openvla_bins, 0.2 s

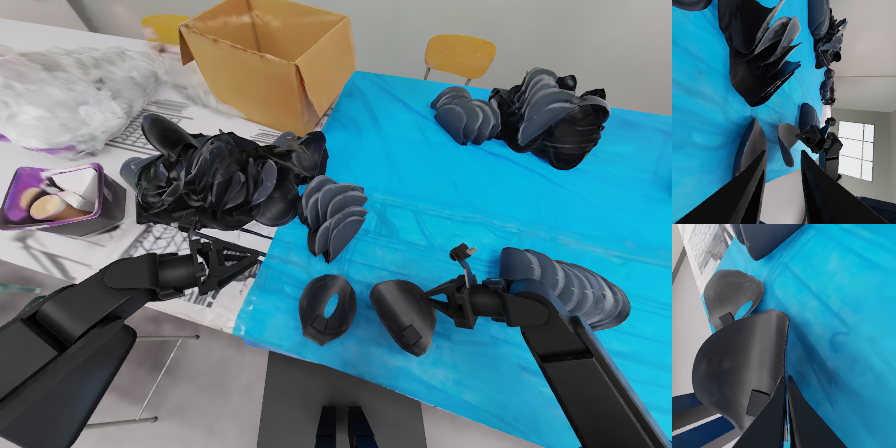R 191 156 477, -71 18 68, 66 -17 74, 2. L -160 64 423, 83 -13 54, 40 -52 -75, 29. Base. Camera 569, 0 -50 -87

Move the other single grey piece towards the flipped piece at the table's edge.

126 129 133 127 126 128 0 131 119 137 131 124 136 77 128 128 128
